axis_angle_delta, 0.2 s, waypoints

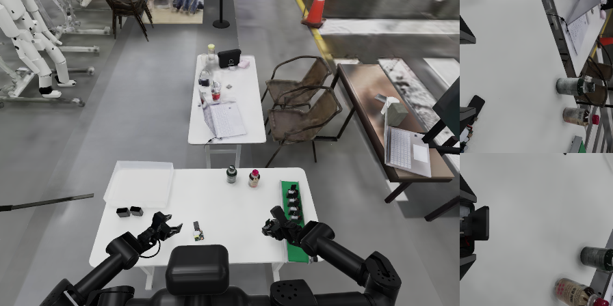R 397 -296 141, 50 39 -78, 61 -79 0, 55. L 448 167 107, 67 -54 -51, -63 -78 0, 70. Camera -62 -56 1307, 62 -4 -78, -3 -100 3

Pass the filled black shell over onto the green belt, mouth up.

right position: -0.1 -3.5 -0.3; rotation: 0.00 0.05 -1.00 9.0; gripper: 1.5
left position: 0.8 3.3 -0.7; rotation: 0.00 0.06 1.00 7.4; gripper: 7.0
